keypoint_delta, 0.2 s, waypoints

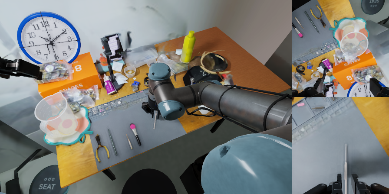R 39 719 397, -1 100 0, 99 0 -15, 22. L -342 340 316, 2 88 47, -100 0 6, 88. Camera 752, -1 82 58, 100 1 0

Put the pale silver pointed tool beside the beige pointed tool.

R500520500496501500504501499
